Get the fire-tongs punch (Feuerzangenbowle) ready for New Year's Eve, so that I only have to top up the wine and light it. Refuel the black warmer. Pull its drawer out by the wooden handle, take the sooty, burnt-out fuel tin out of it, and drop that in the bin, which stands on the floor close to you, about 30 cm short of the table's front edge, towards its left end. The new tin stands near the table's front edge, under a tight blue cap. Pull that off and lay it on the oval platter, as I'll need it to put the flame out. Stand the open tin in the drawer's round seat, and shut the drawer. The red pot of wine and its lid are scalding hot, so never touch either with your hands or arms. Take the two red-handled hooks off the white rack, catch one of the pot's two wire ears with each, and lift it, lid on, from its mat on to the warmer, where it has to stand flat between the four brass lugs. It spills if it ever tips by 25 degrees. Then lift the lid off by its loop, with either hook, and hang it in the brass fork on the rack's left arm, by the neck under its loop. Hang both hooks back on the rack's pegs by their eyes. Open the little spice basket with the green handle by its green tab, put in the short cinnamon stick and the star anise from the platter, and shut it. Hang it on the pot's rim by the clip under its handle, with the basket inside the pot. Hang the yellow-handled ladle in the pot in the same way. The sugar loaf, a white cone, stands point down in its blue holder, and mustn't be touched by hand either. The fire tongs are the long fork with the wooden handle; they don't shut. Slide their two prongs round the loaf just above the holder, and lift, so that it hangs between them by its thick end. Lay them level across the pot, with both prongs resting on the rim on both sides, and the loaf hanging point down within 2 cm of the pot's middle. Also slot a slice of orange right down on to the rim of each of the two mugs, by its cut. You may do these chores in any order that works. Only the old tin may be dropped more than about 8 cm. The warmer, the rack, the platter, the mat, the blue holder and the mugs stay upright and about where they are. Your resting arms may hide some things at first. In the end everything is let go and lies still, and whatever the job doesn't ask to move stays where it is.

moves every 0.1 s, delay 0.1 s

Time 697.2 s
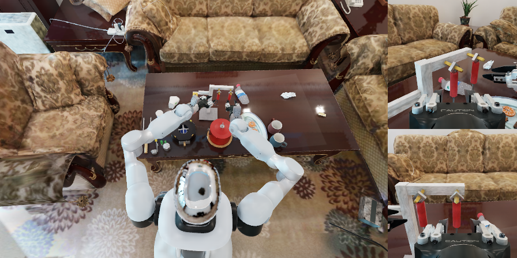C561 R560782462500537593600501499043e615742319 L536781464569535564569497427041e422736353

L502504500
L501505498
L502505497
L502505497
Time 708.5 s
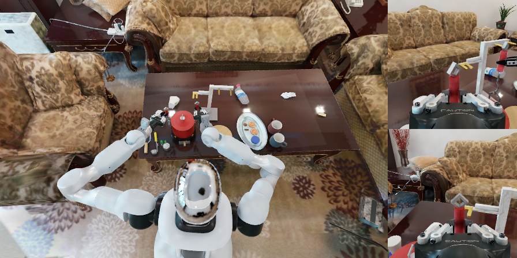C561 R500774442475534591597501526018e599753327 L459774429550532581585499448018e367728299

R499511498 L501510497
R499508498 L501507498
R499508498 L501507498
R500508498 L501507498
R500508498 L502507498
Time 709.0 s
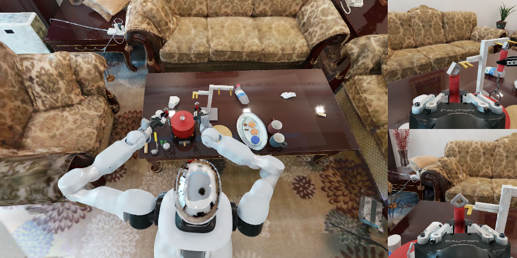C561 R500776442475534591597501526018e599754327 L458776429550532581585499448018e368728299

R500506498 L501505498
R500504499 L500504499
R500502499 L500502499
hold
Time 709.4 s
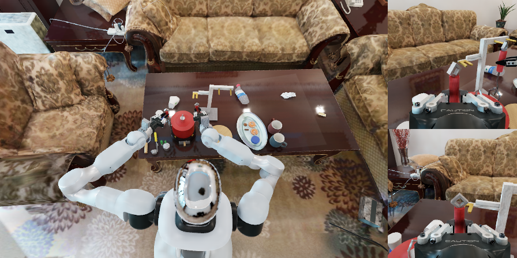C561 R500777441475535590597502526018e599754327 L459777429550533580585499448018e368728299

hold
hold
R509500503 L493500498
R517500505 L485500496
R523489507 L480494496
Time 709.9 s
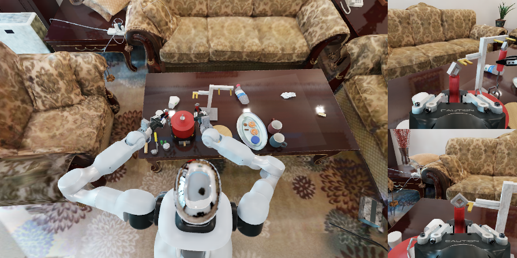C561 R501778441474536590596502527018e600753326 L457778428550533580585499447018e367727298

R522478507 L479488497
R514468506 L489474500500502500490
R507467504 L499465503500504500490
R502477502 L516472508502509499490
